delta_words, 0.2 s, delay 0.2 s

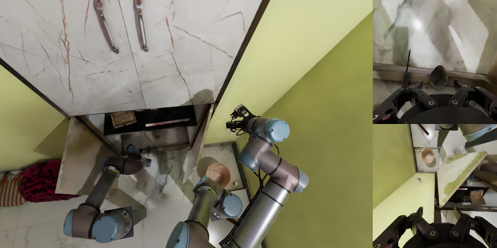R 319 786 358, -8 87 48, -98 0 -18, 87. L -361 1926 474, -4 99 15, -96 0 -28, 88. Camera 1399, 8 92 39, 100 -9 0

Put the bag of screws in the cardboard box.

R open 1 L left 3 down 2 away 1 ccw 1
